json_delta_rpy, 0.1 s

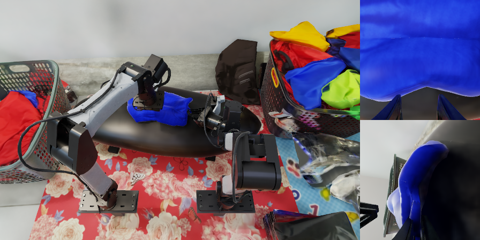R 310 -90 324, 56 80 -22, 11 -33 -94, 9. L 302 56 370, 28 -4 -96, -12 -99 0, 34. Camera -190 -48 1046, 54 0 -84, 0 -100 0

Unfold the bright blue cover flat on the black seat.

{"right": {"grip": 0.00}, "left": {"position": {"x": 0.7, "y": 0.5, "z": -2.7}, "rotation": {"roll": 0.2, "pitch": 0.1, "yaw": 0.0}, "grip": 0.35}}
